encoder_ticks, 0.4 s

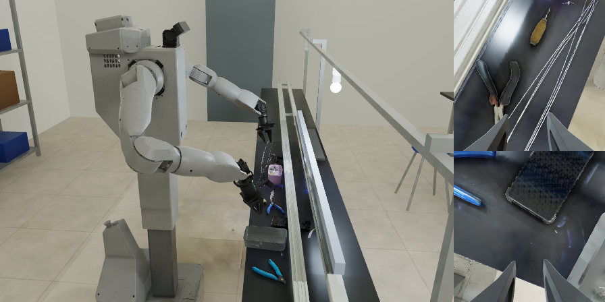R joints -30 -67 64 109 -81 -42 -27, 499 -298 70, 40 10 -91, 39 -92 7, 27. L joints 48 75 -75 -76 35 4 53, 551 503 109, 22 -49 -85, -92 -40 -1, 37. Torso joints -153. Base. Head 0 57. Camera 489 -1790 880, -8 94 -34, 100 8 0
1703,1287,2774,3287,1126,1565,1738,27,2592,2898,1196,1180,2443,2090,2652,37,-153,0,0,2048,2048,2700

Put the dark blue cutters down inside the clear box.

1621,1309,2854,3251,1330,1565,1986,28,2592,2898,1196,1180,2443,2090,2652,38,-153,0,0,2048,2048,2700
